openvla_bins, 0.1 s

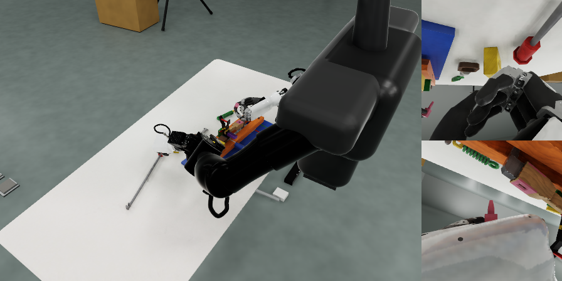R 96 -129 1268, -79 -9 61, -40 83 -40, 16, tips -36 126 219, -31 160 204, -40 120 158, -60 125 150, -80 130 142. L -128 -8 1203, 22 -17 96, -97 -16 19, 34, tips 36 120 223, 31 170 207, 41 123 159, 61 128 151, 82 134 144. Camera 841, 0 -76 -65

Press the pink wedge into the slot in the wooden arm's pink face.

131 132 127 104 136 135 0 128 128 128 128 128 128 128 128 128 128 128 128 128 128 128 128 128 128 128 128 128 108 128 128 128 128 128 128 128 128 128 128 128 128 128 128 128
